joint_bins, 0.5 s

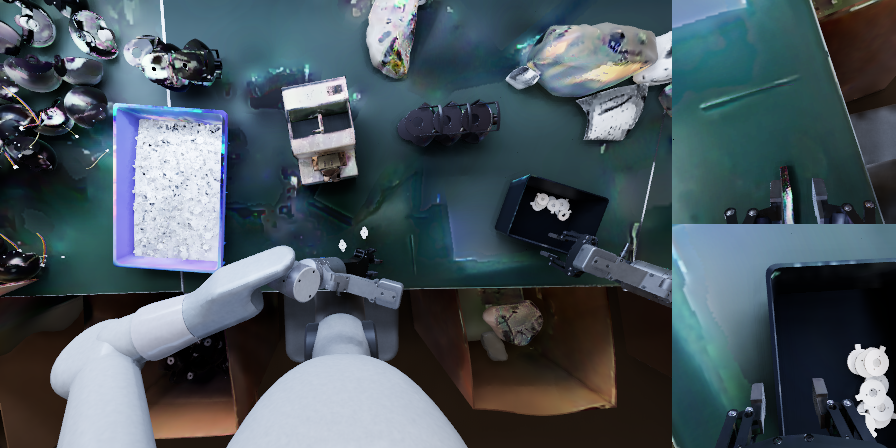R joints -68 59 47 -98 8 -9 64, 210 -464 86, 22 37 -90, 94 -31 10, 35. L joints -20 34 71 -115 0 40 -41, 161 -73 47, -13 -63 -77, -98 18 2, 22. Camera 329 2 734, -9 1 -100, -2 -100 -1

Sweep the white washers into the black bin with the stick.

120 122 153 119 134 133 146 131 122 135 121 109 122 142 120 79
